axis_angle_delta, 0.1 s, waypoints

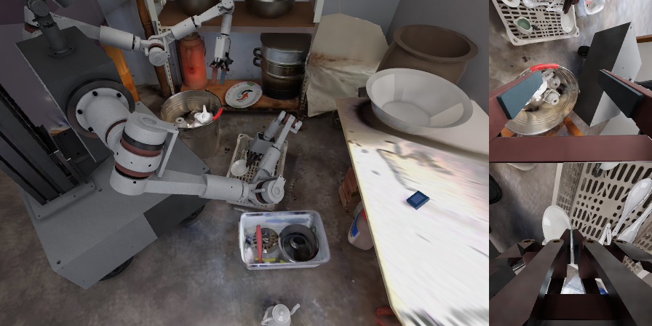R 459 -238 192, -29 26 -92, 75 -53 -39, 3. L 520 45 461, -50 -29 -82, -75 -33 57, 78. Camera -87 -827 1166, 42 48 -77, 75 -66 0

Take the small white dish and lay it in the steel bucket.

right position: 0.6 3.6 4.0; rotation: 0.57 0.16 -0.81 4.9; gripper: 0.0
left position: 0.0 0.1 0.0; rotation: 0.18 -0.13 0.97 0.8
